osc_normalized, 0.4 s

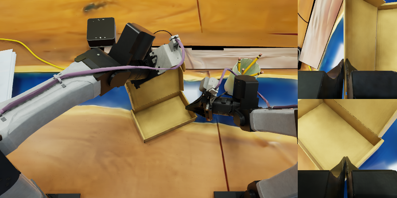R 309 -148 56, 30 90 -32, 95 -32 -2, 0. L 365 -2 189, 52 -48 -71, -85 -37 -37, 2. Camera -7 1 729, 46 -1 -89, -1 -100 1

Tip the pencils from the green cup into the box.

[-0.119, -0.202, 0.082, -0.016, 0.032, -0.039, 0.70, 0.001, -0.007, 0.003, 0.000, 0.000, 0.000, 1.00]
